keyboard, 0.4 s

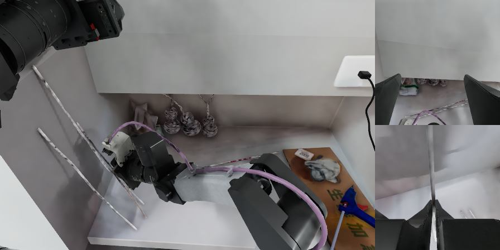R -197 562 446, -83 35 43, 42 -13 90, 3. L -149 118 404, 14 -6 99, 97 -21 -15, 87. Camera 720, 0 65 76, 100 0 0

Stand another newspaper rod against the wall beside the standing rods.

R> a2 f2 x3
